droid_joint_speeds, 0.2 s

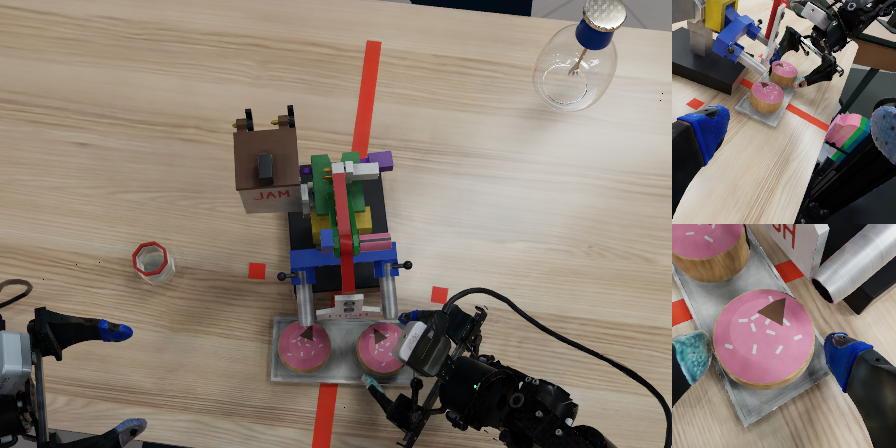R joints 12 41 -65 68 18 18 17, 215 -62 22, 35 74 -58, 91 -42 1, 71. L joints 13 -67 48 71 -13 -39 -72, 137 178 154, 37 -92 -13, -88 -39 29, 91. Camera 60 -25 895, 32 4 -95, 12 -99 0

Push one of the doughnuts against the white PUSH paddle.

[0.00, 0.01, 0.00, 0.04, 0.01, -0.01, -0.02, 0.28, 0.00, 0.00, 0.00, 0.00, 0.00, 0.00, 0.00, 0.00]
